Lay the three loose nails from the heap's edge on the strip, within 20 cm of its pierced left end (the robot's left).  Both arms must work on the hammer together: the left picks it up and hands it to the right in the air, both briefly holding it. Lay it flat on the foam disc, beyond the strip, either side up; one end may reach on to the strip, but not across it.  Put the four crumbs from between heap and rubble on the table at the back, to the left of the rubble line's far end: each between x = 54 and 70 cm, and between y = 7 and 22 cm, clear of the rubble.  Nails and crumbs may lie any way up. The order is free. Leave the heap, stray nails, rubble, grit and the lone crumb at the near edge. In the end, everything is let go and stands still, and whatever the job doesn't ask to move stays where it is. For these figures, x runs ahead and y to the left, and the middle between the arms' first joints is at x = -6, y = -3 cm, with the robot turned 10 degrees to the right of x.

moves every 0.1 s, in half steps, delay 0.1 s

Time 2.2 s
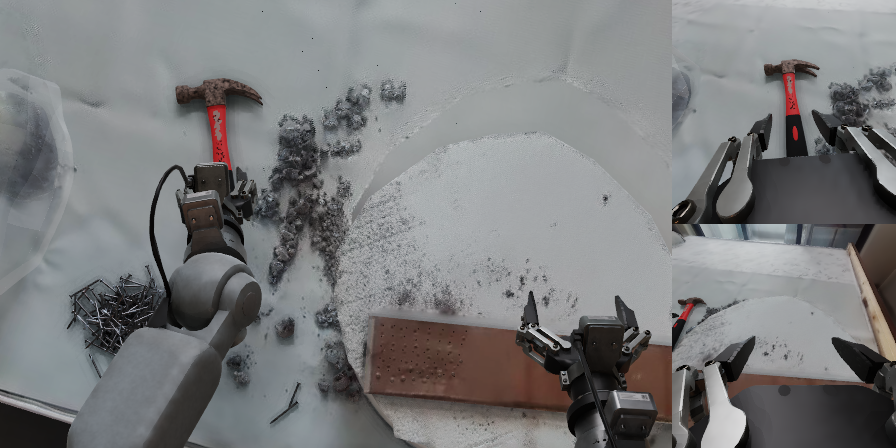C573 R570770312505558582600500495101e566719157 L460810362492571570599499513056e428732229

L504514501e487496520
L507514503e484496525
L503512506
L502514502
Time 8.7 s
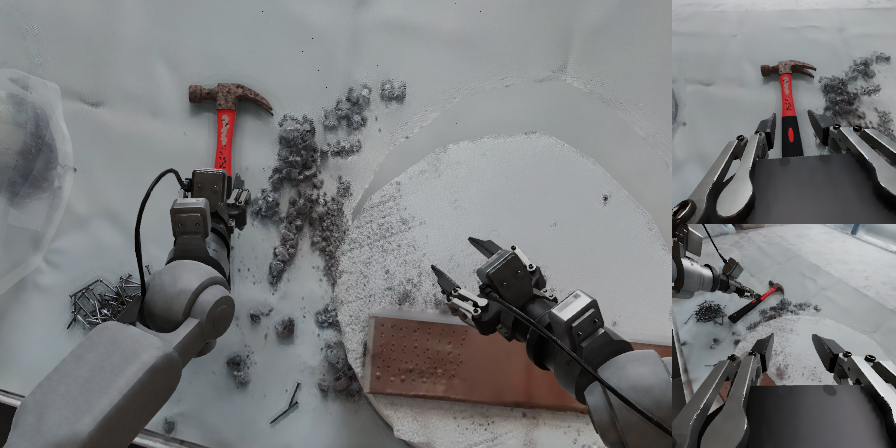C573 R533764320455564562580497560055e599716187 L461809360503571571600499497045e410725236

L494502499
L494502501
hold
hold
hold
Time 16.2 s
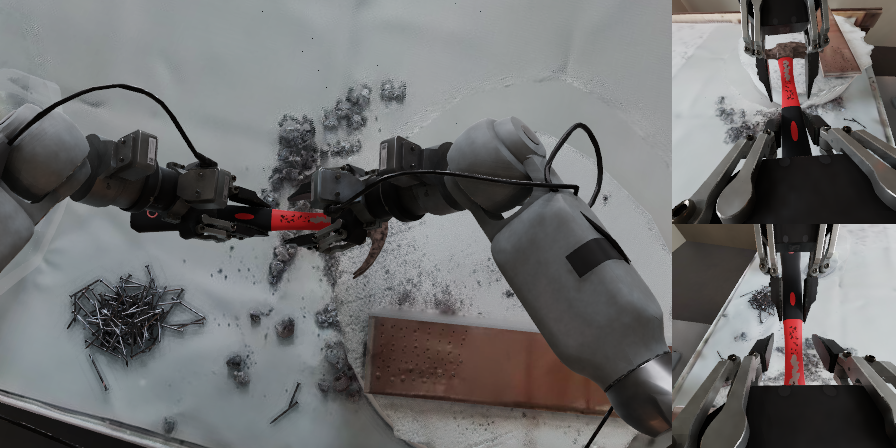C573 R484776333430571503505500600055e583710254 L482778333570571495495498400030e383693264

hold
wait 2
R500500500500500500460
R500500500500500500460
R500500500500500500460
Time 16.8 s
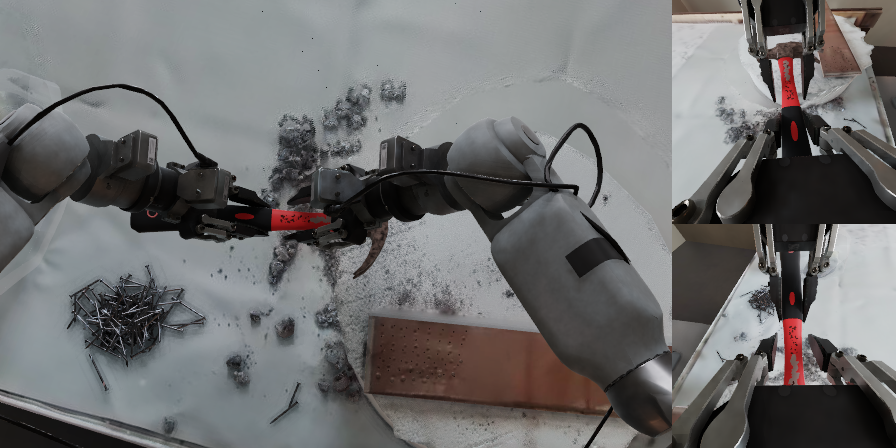C573 R485776333430571504505500600036e582710254 L482778333570571495495498400030e383693264

R500500498500500500474
R500500500500500500481
R500500500500500500481
R500500500500500500481
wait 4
L500500500500500500520
L500500500500500500520
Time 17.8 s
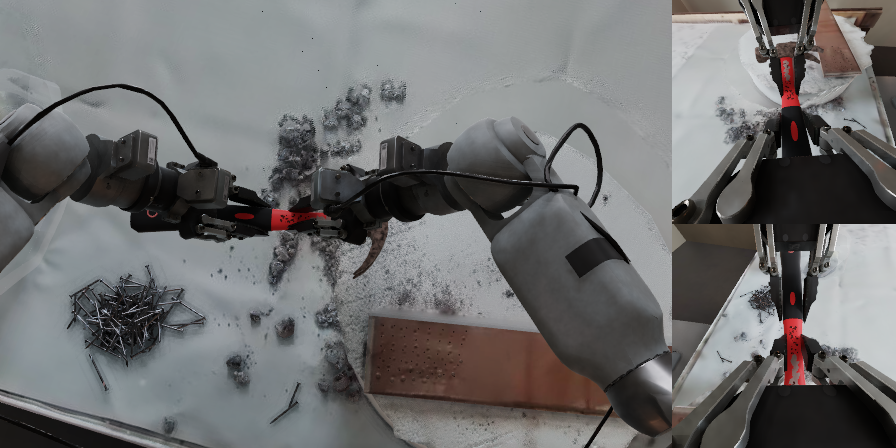C573 R485776333430571503505500600020e582710254 L482778333570571495495498400030e383693264

L500502500500500500517
R498492502 L495512495500500502505
R498490502 L495512495
R498492502 L495508495
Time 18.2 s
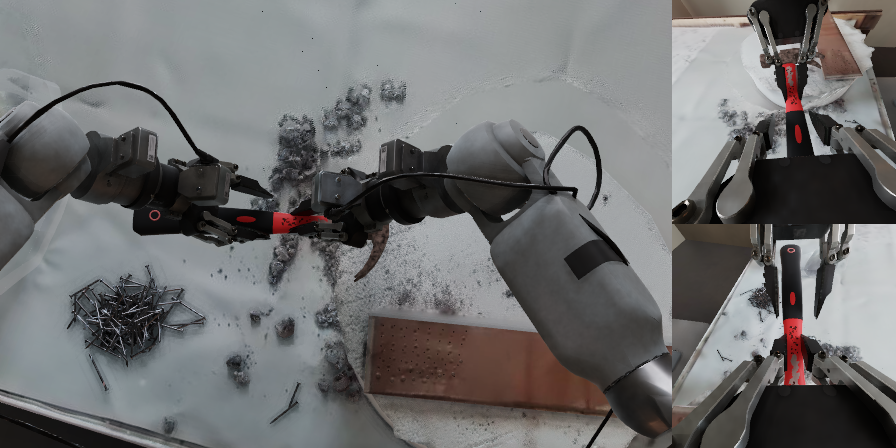C573 R485778332430572503505501600020e582710254 L482777334571571496495499400048e383693264

R499494504 L497504496
R498496502 L488486500
L480468501
R518500497 L470452490501500504500
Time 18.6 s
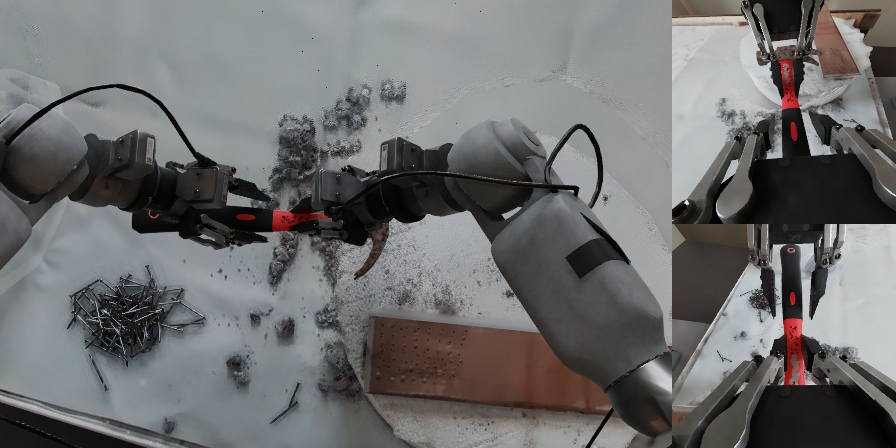C573 R485777333430571503505500600020e583709254 L481776333570571496495499400048e382692263

R536502497 L471444480501500506500
R576508494 L485468442502500510500
R604512490 L502498409502500512500
R628514488 L520538382498504516500
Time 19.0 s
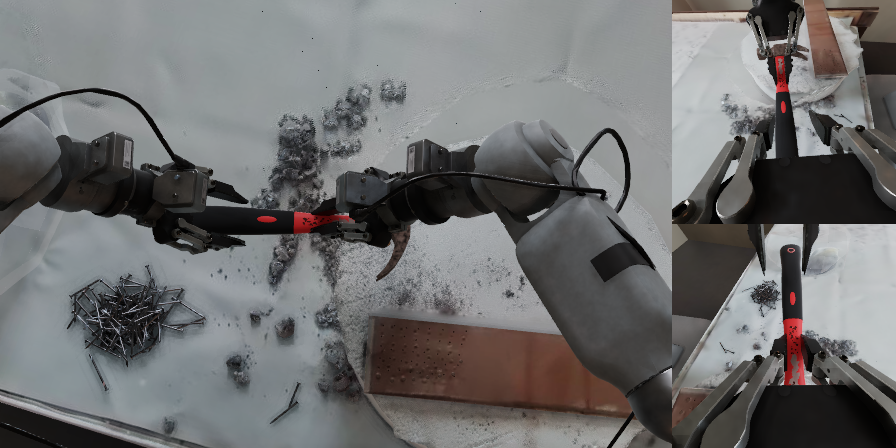C573 R497777332430571503504500600020e589708251 L476769325565576498497500400048e375685258

R636514489 L526564379499504520500
R640514489 L535596412499504522500
R642516490 L540620441498502525500
R640516489 L543626475499500518500e562592511
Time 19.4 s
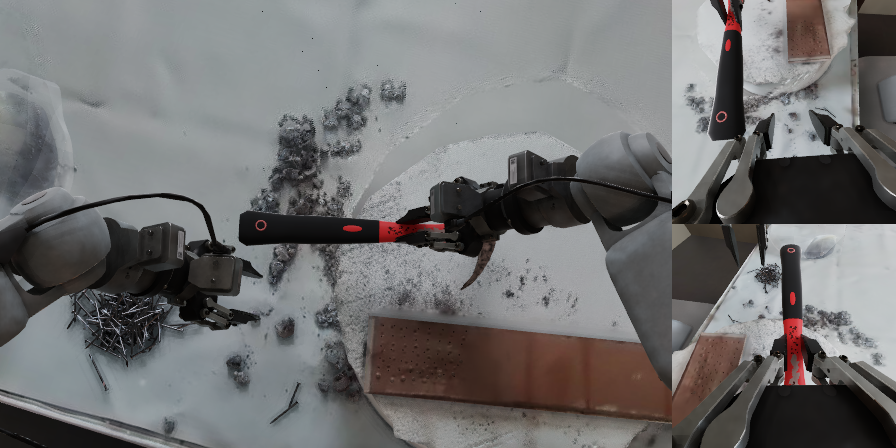C573 R524779329429571503504500600020e600704245 L481788308551586497496499400048e376689255

R642516490 L535624491498500516500e566586510
R639518493 L516610498498498512500
R637524495e529468502 L510592498500498510500
R614536495e514474514 L499564504501498506500
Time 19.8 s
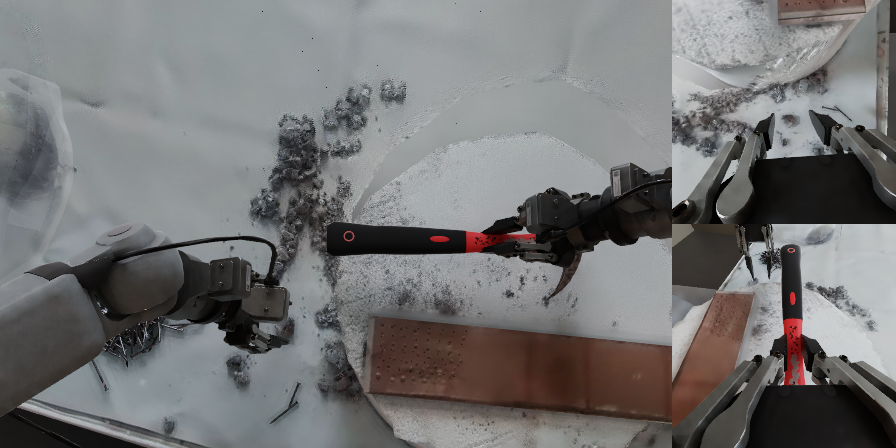C573 R550782327429570503504499600020e605700243 L486810306543590497496499400048e386702257

R600548493497502494490 L500544502499500504500
R566550492 L497522505
R542544496 L500508502
R520534497
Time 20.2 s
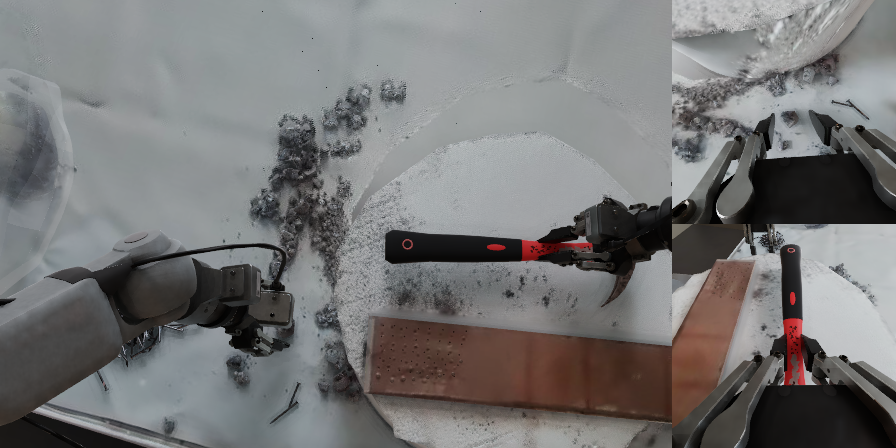C573 R563789326430571503504500600020e605698246 L486815306542591497496498400048e390705258

R512530498
R506518499
R504508497e503492506
R506504497e508490501
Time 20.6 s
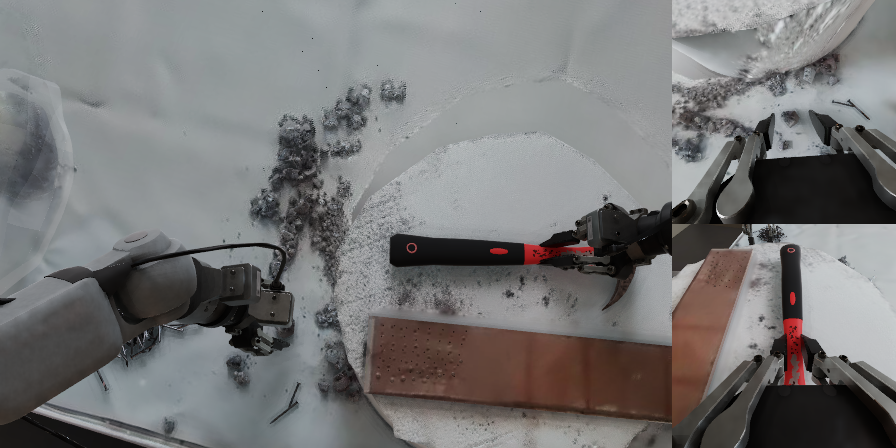C573 R564793326430571503505500600020e603699249 L486815307541591497496498400048e390705258

R510504497
R508504497
R506502497
R504502497
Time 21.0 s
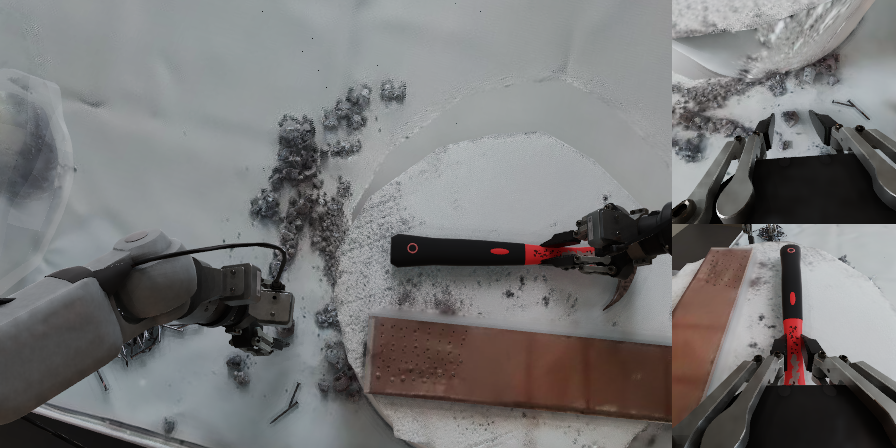C573 R565793326430572503505500600020e603698249 L486815307541591497496498400048e390705258

hold
hold
hold
hold
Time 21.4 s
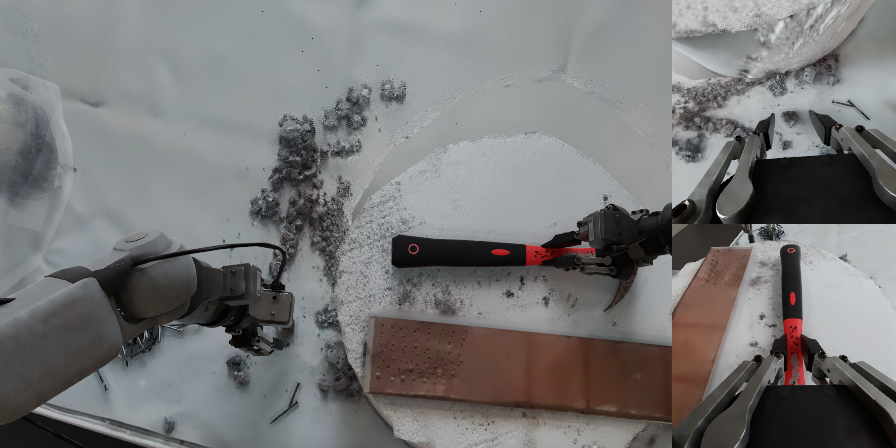C573 R565793326430572503505501600020e603698249 L486815307541591497496498400048e390705258

hold
R500500500500500500531 L500510502500500500495
R500500500500500500531 L498522502500500500495
R510486498500500500527 L496528501
R520472497500500500509 L496528501
R536442497 L498518500
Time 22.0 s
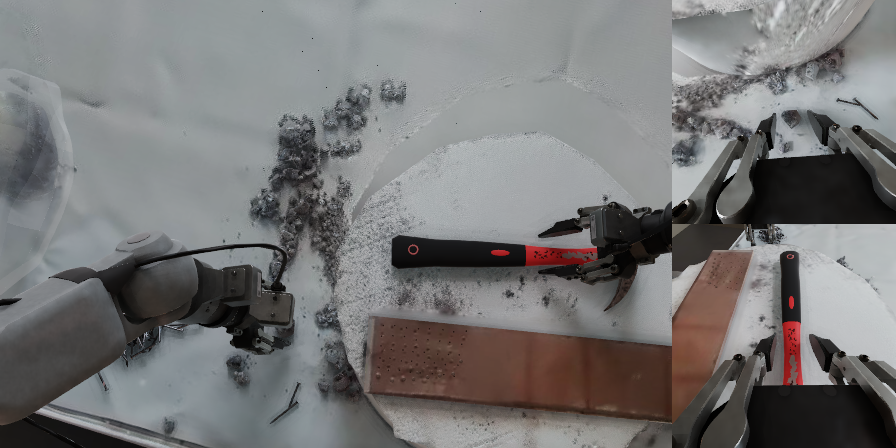C573 R566791326430571503505500600049e605697248 L486819307542591497496498400044e391706258

R544420497 L498508500
R544418499e550450482
R536428500e541450490
R527456494
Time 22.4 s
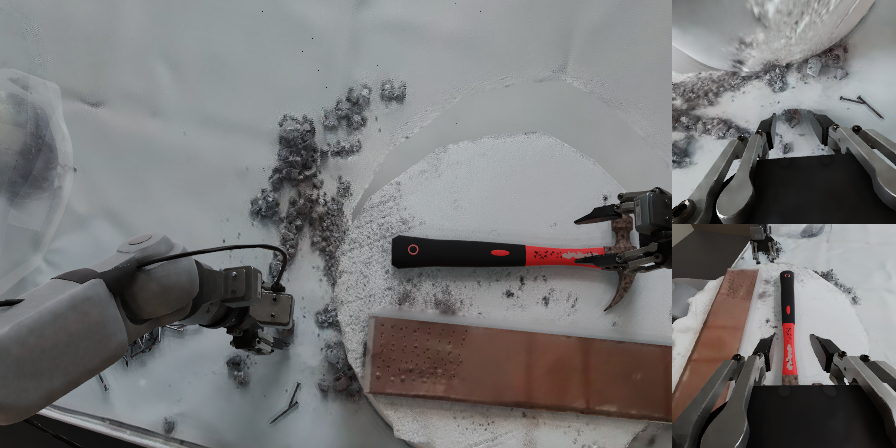C573 R575774326429571504506500600049e613690244 L486820307541591497496498400044e392707258

R519472493
R507490495
R503498495
R499502496
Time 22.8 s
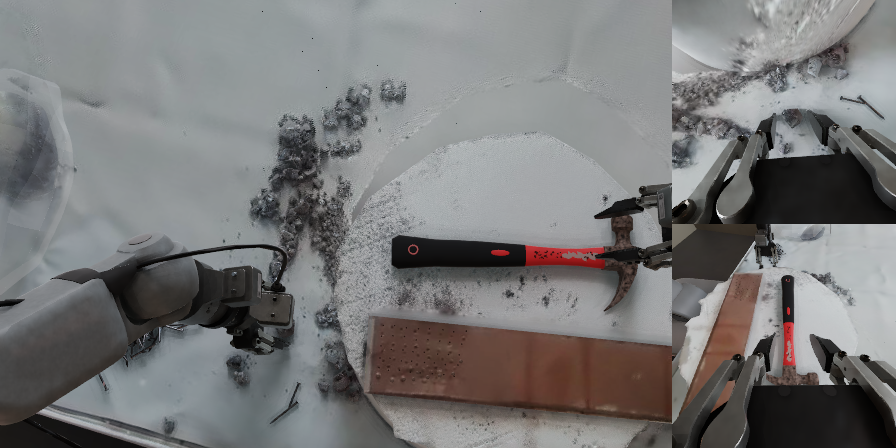C573 R578770326430571504505499600049e616686243 L486820307541591497496498400044e392707258

R499504496
R501504496
R501504496
R501504496
R500504498
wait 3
L500500500500500500460
L500500500500500500460
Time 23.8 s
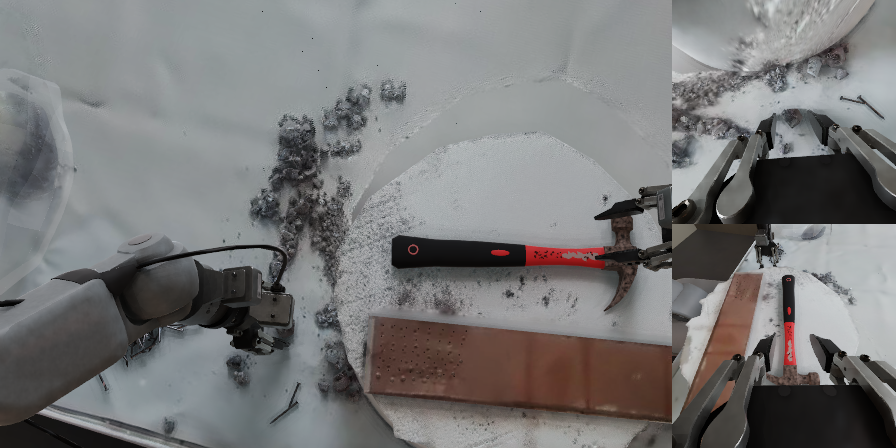C573 R578770326430571504505500600049e616686243 L486820307541591497496498400033e392707258

L500500500500500500469
L500500500500500500472
L500500500500500500472
L500500500500500500472
L500482500500496500490
L500462500500492500490
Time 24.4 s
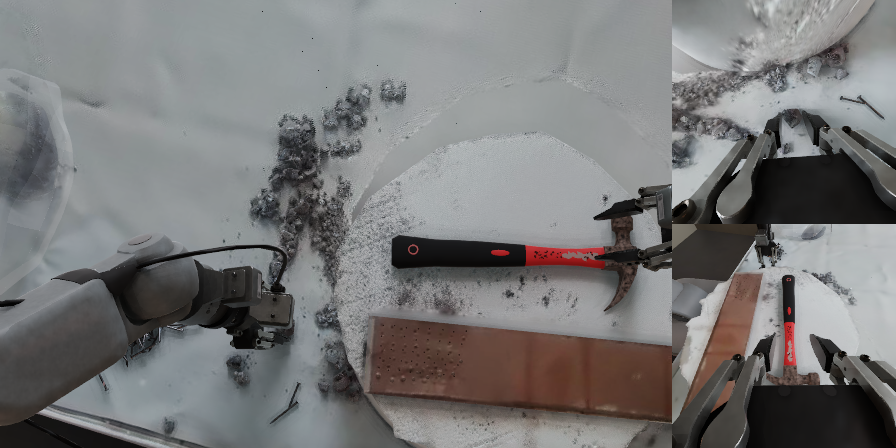C573 R578771326430571503505500600049e616686243 L486820307541591497496498400029e392707258

L499430520502480498490
L496412539502470498490
L488428579502458500490
L482454608502452500490
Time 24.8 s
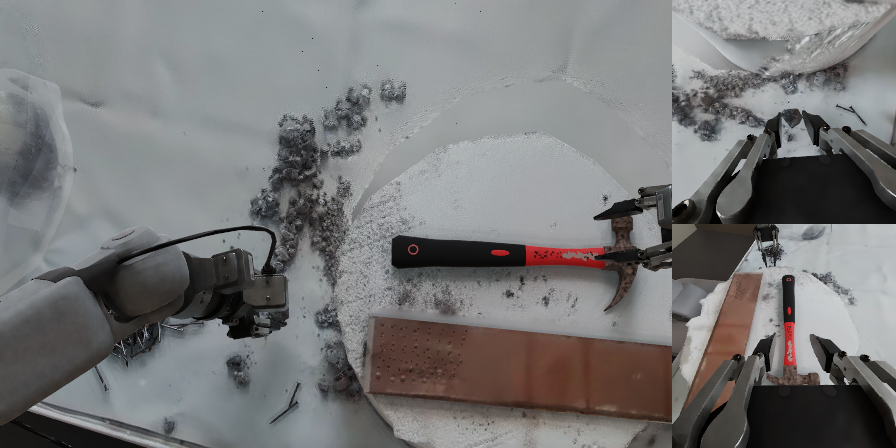C573 R578771326430571503505500600049e616686243 L484808313541591504514498401029e388704255

L475480629502448500490
L471496638500444500490
L469504642500442500490
L466502647502444500490e521468586
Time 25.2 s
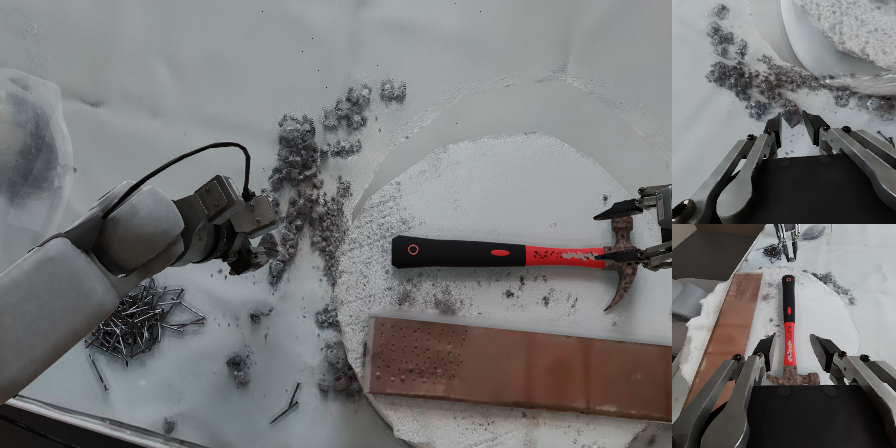C573 R578771326430571503505500600049e616686243 L480805338537591519550497414029e392707258

L459504644503450504490
L459506644501452504490
L471506638500454502490e566496571
L467508639500458502490
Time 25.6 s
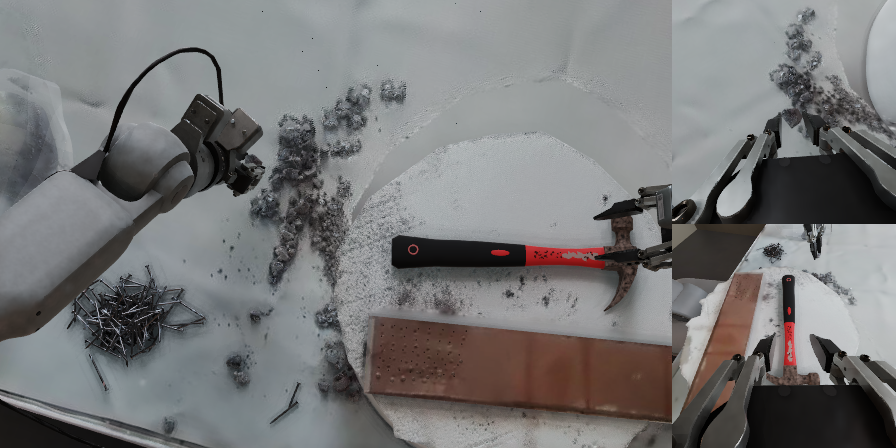C573 R578771326430571503505500600049e616686243 L473806370526591533581498441029e402704274

L471530614500470502490
L475552589500480500490
L481560547498490502490
L481558521
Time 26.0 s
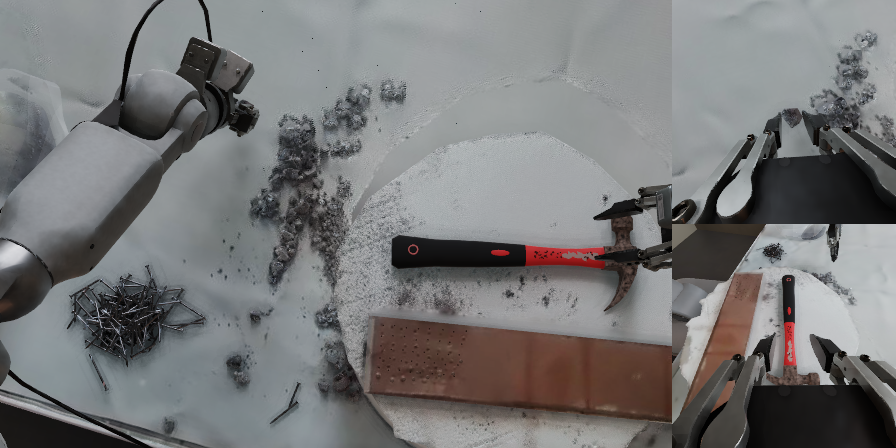C573 R578771326430571503505500600049e616686243 L469814387521591537589498454029e416705283

L491542507e531494519
L494530503e519492515
L494512503
hold
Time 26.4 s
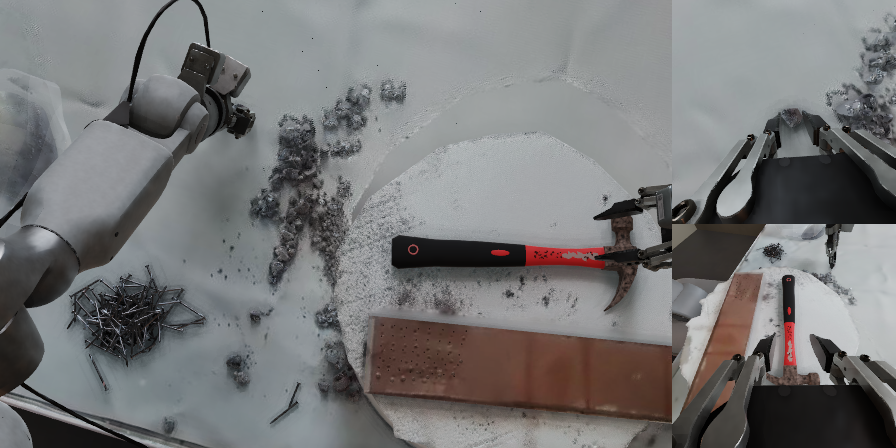C573 R578771326430571503505500600049e616686243 L467820388520591536589499454029e422705286

hold
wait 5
L502500500500500500514
L502500500500500500508
L500500500500500500507
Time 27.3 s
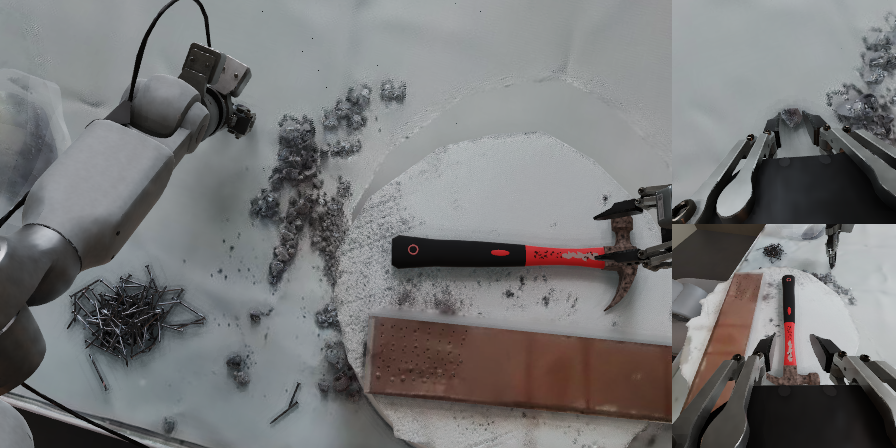C573 R578771326430571503505500600049e616686243 L468820388520591536589499454037e422704287

hold
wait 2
L500478500
L500458500
L502430484502494498500
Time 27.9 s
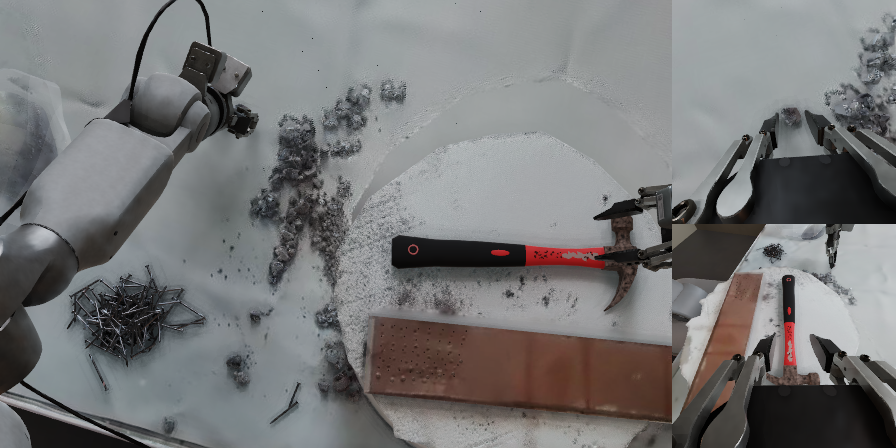C573 R578771326430571503505500600049e616686243 L468817388519591536589499454037e418704285

L504414463502490498500
L513436415502488498500e410500441
L520462382502488498500e416506428
L519492349500488498500
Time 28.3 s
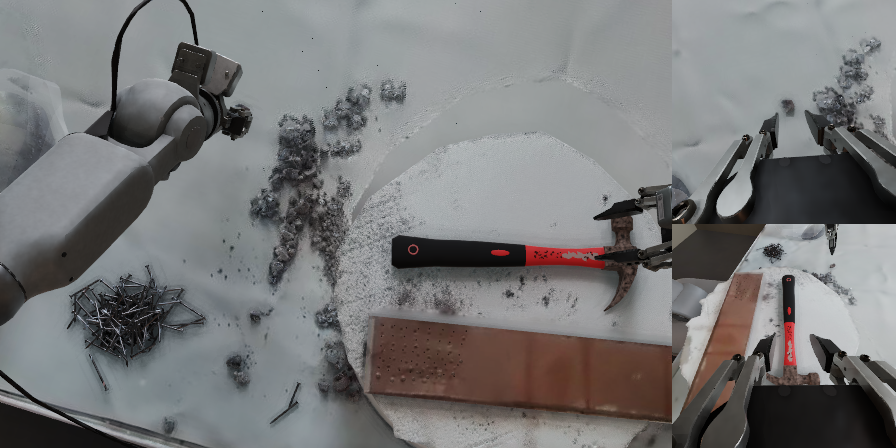C573 R578771326430571503505500600049e616686243 L466805375515591539594500465037e404704275

L520500341499484496500
L516500342500482498500
L514500344500482498500e455502428
L514498344499480496500e460498435
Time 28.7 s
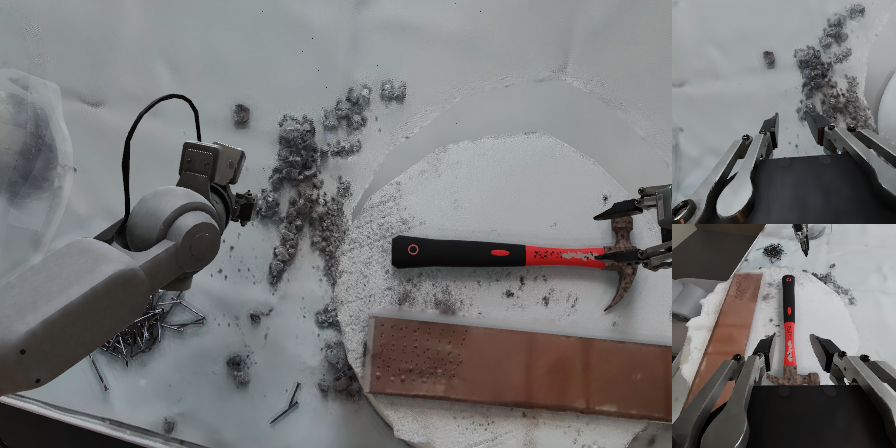C573 R578771326430571503505500600049e616686243 L468805349510591541597500477037e394708260

L510500343498482500500
L513504336496482499500
L514502338498482498500
L509504347498484498500
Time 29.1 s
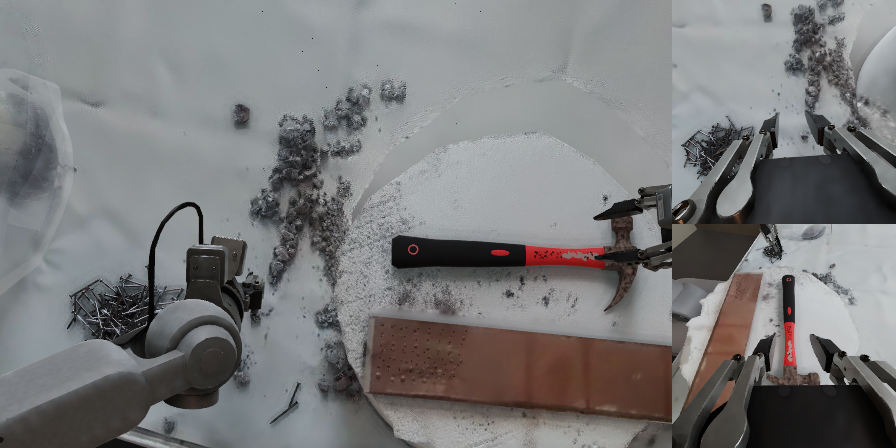C573 R578771326430571503505500600049e616686243 L468805316503590543600500494037e389709245

L511510351498486498500e497516413
L509530387498488498500e509522426
L509550412495488497500
L498548460498492500500
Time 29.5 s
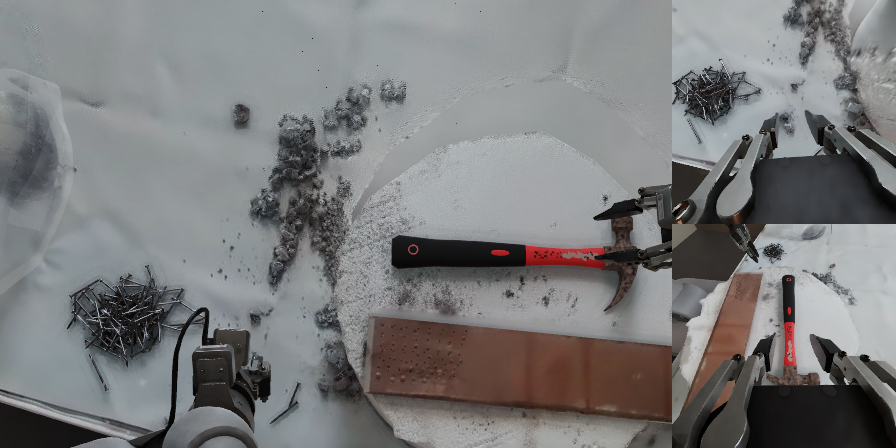C573 R578771326430571503505500600049e616686243 L470808295501591542600498502037e389712233

L498544476
L497524496
L498510498
hold
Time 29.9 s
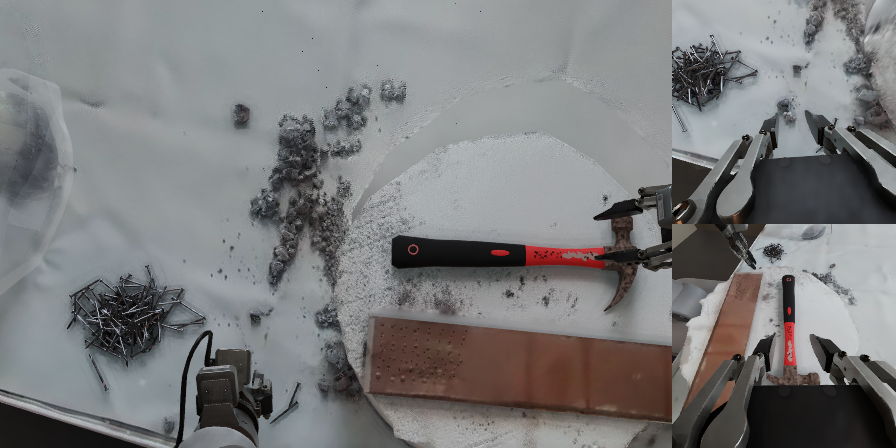C573 R578771326430571503505500600049e616686243 L469815292499591541600499504037e391714230

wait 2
L496512501
L492522503
L490528502
L496528501
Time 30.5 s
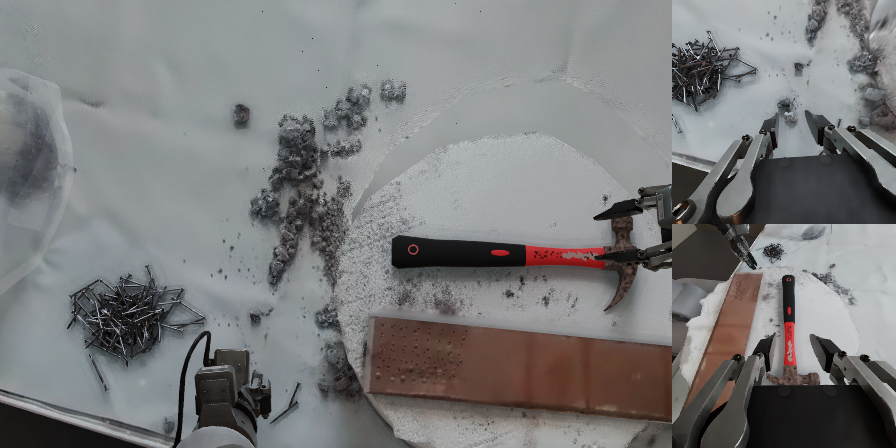C573 R578771326430571503505500600049e616686243 L469818292500591541600499504037e391714230

L500518500
L498506502
L498500502
hold
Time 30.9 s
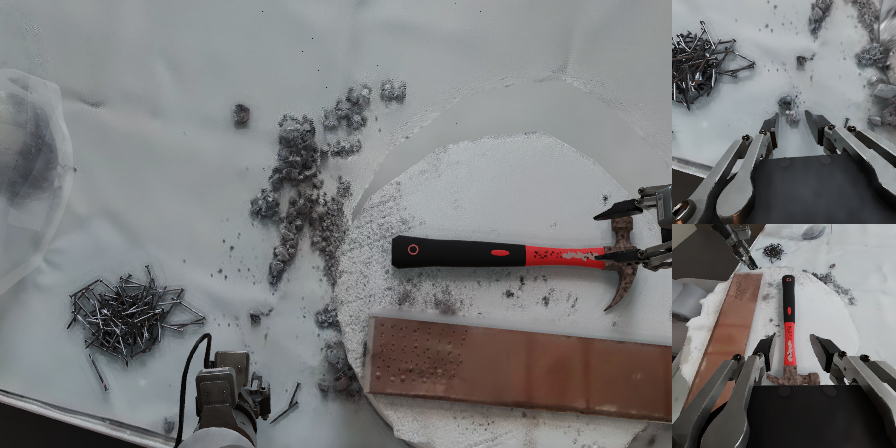C573 R578771326430571503505500600049e616686243 L469821292499591541600499504037e392715230

hold
L500500502500500500464
L500500502500500500464
L498500500500500500475
L500500500500500500481
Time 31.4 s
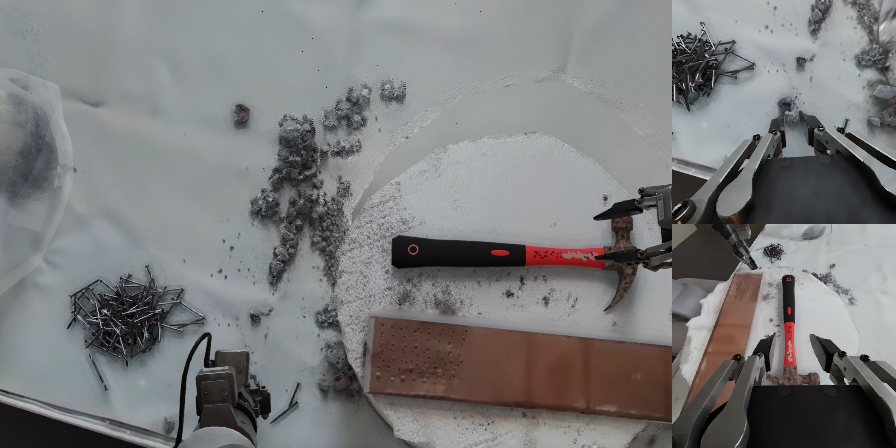C573 R578771326430571503505500600049e616686243 L469821292499591541600499504020e392714230

L500500500500498500481
L500500500500498500481
L500480500
L498460500
L499430520502502500490
L496414539
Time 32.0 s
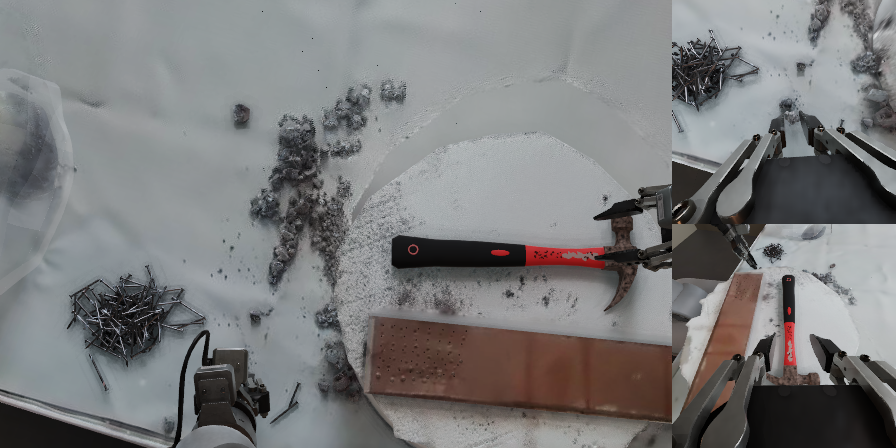C573 R578771326430571503505500600049e616686243 L468814292499591541600500504020e390713232

L493428586502504498490
L491452623
L478476649504502499490e511504545
L473492654504502501490e521510545
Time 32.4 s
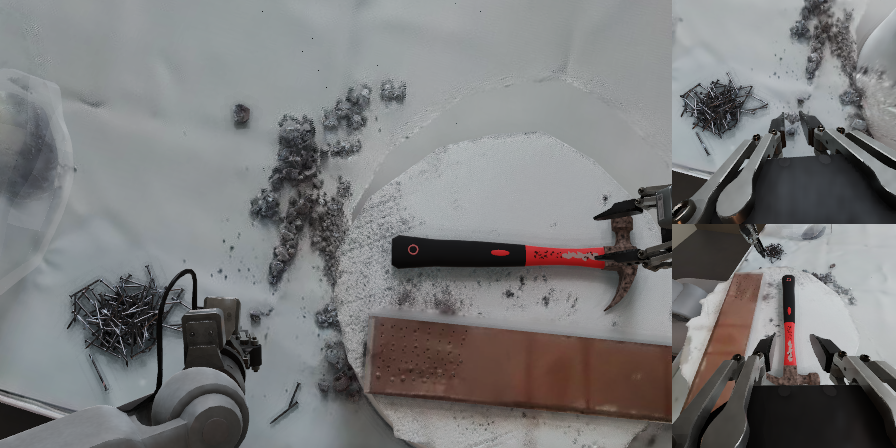C573 R578771326430571503505500600049e616686243 L466804312501591541600498501020e389711239

L471502650502500502490
L473500652502502502490
L473500652
L473500652502502500490
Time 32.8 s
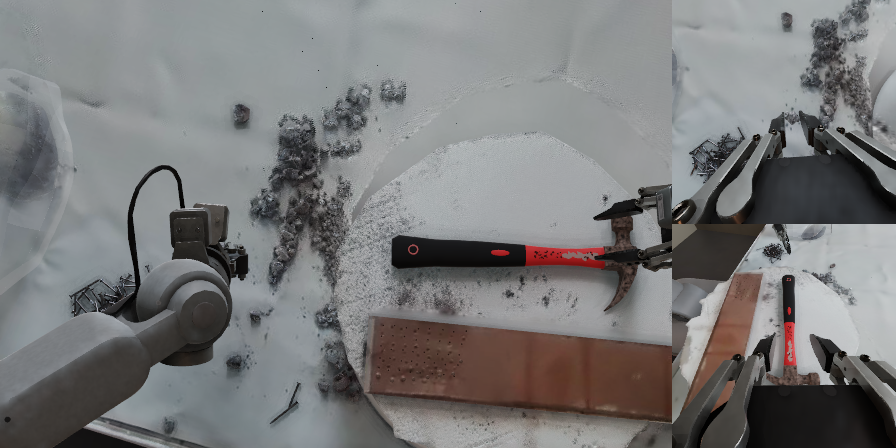C573 R578771326430571503505500600049e616686243 L462805341502591541600499498020e394711251

L472502650
L469500651
L472504648500500502490e545472598
L474508644e550464604
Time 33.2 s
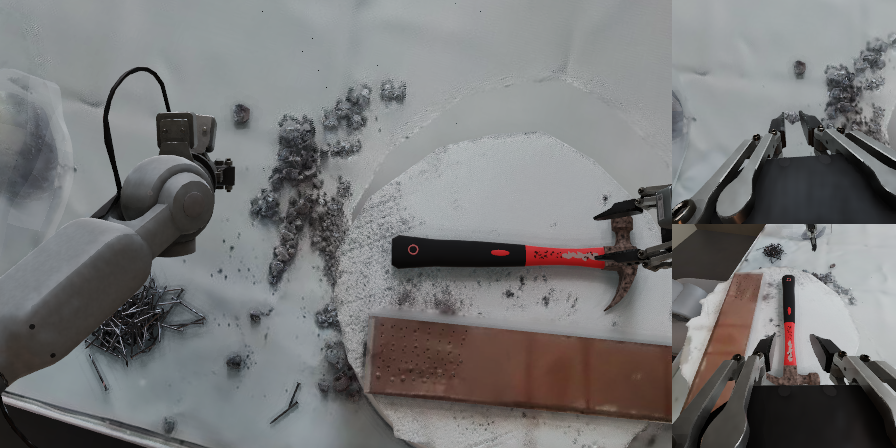C573 R578771326430571503505500600049e616686243 L458806369504591541600497497020e403710267

L470528620501502504490
L474550595
L481566547
L485560521
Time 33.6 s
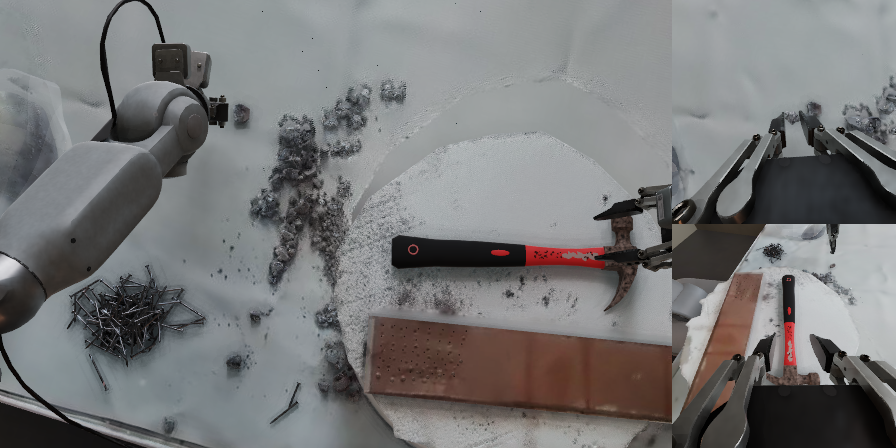C573 R578771326430571503505500600049e616686243 L455812388504591542600498495020e413706280

L491546505
L494532501
L498514502e506492511
Le497490509
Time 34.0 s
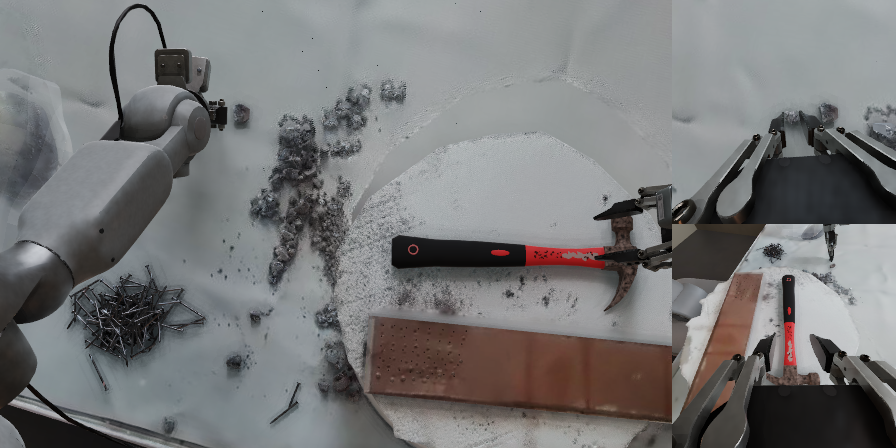C573 R578771326430571503505500600049e616686243 L454821389503591541600498496020e420707283

hold
L494498501
L494498501
hold
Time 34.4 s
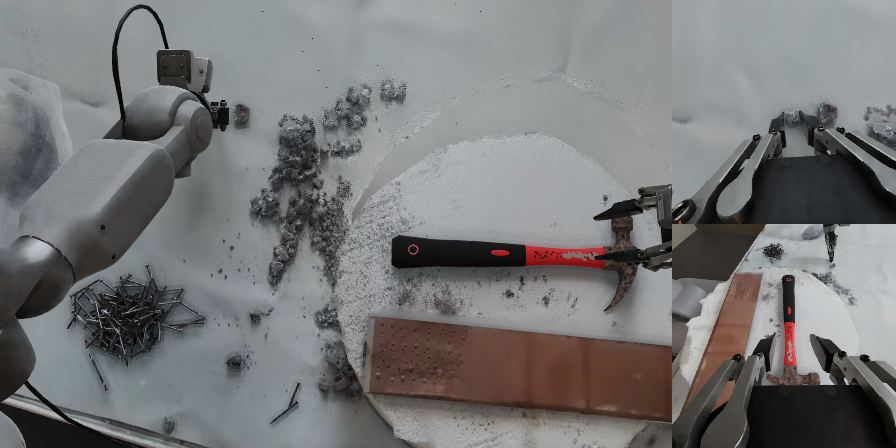C573 R578771326430571503505500600049e616686243 L454820389503591541600499496020e420706284

hold
hold
L502500500500500500518
L500500500500500500518
L500500500500500500515
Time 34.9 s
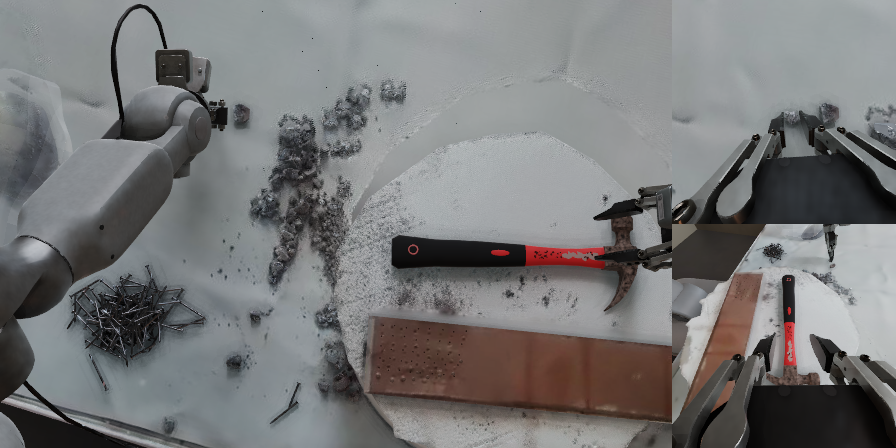C573 R578771326430571503505500600049e616686243 L454820389503591541600499496027e419706284

L500500500500500500505
hold
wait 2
L500480500
L500462500
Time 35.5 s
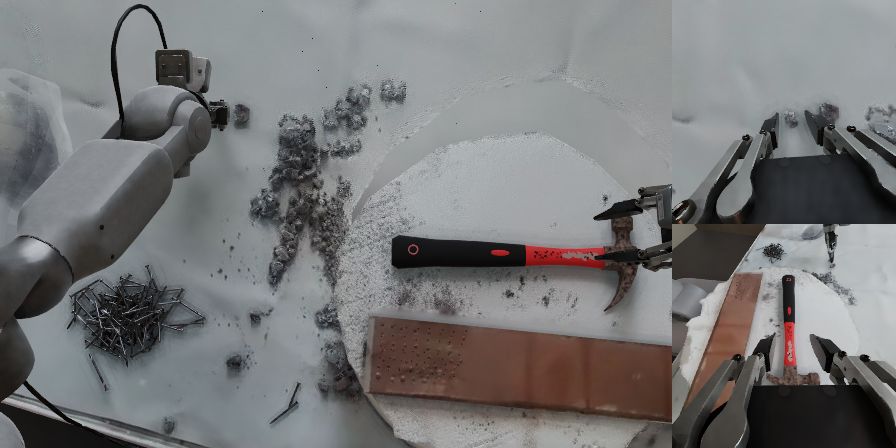C573 R578771326430571503505500600049e616686243 L454820389503591541600499496036e418705284

L506434485502506500500
L511418466502510498500
L518438422500514498500
L528462391500516498500e412476453
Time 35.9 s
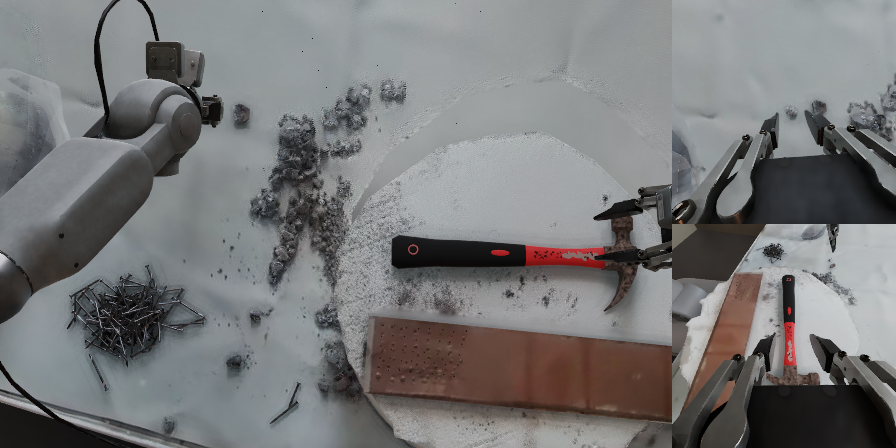C573 R578771326430571503505500600049e616686243 L453805383504591542600500492036e405702278

L533492359498518498500e415476446
L530500352500520500500
L531506346498522498500
L531506344498522498500
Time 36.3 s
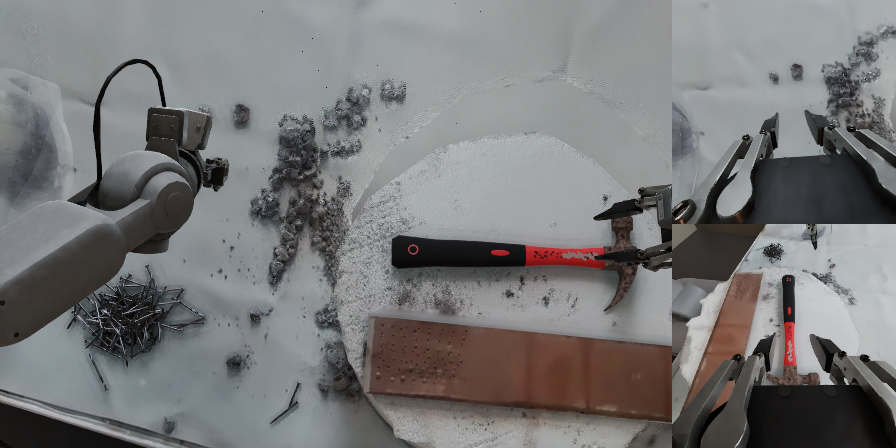C573 R578771326430571503505500600049e616686243 L458804356510591541598499480036e390698268

L525502348498520500500
L527504346498522500500
L527504346498520498500
L525504344498518498500
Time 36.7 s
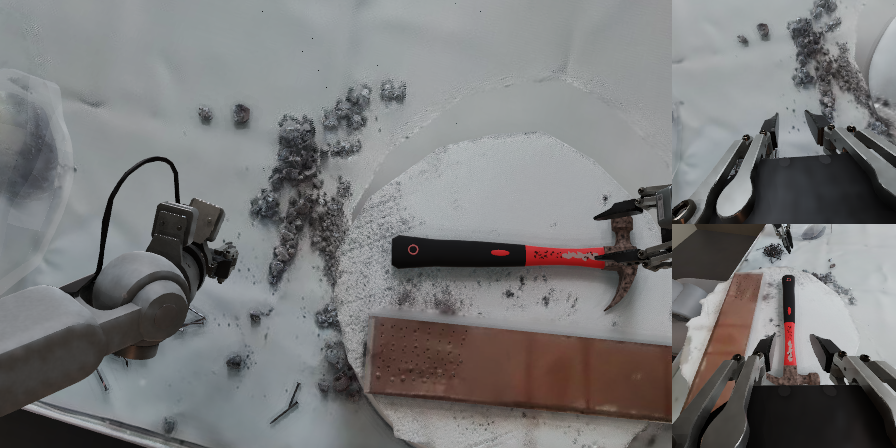C573 R578771326430571503505500600049e616686243 L462804331514591540595499468036e381694259

L524508353498518498500
L523512359496516501500
L514532395498512500500e494514462
L512550423498510498500e505524467
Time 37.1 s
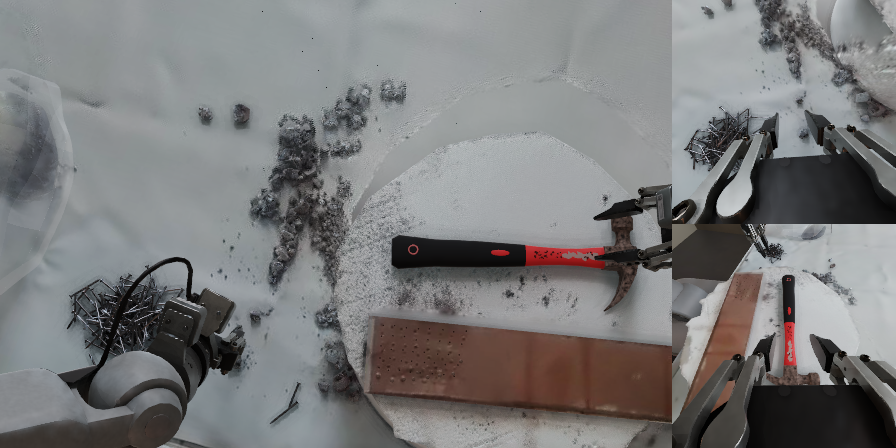C573 R578771326430571503505500600049e616686243 L466806305518591538591499458036e377692252

L504552459
L498542484498502500500
L499524496
L497510496
